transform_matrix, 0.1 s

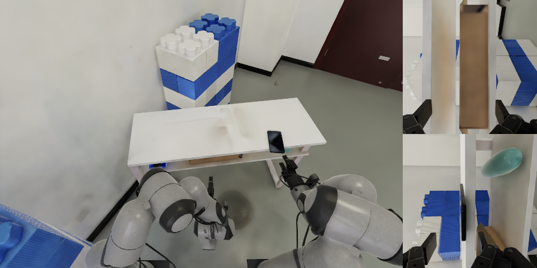R 512 -433 771, 98 15 -8, -8 -2 -100, 62. L 456 -36 649, 100 -7 0, 0 0 -100, 88. Camera -54 8 1706, 63 1 -78, -1 -100 -1
right matrix: 0.154 -0.081 0.985 0.512 -0.988 -0.016 0.153 -0.433 0.003 -0.997 -0.083 0.771; gripper: 0.062
left matrix: -0.068 -0.003 0.998 0.456 -0.998 0.004 -0.068 -0.036 -0.003 -1.000 -0.004 0.649; gripper: 0.088

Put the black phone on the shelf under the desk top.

right matrix: 0.151 -0.078 0.985 0.514 -0.989 -0.015 0.150 -0.432 0.003 -0.997 -0.079 0.771; gripper: 0.061
left matrix: -0.068 -0.005 0.998 0.456 -0.998 0.003 -0.068 -0.036 -0.002 -1.000 -0.005 0.649
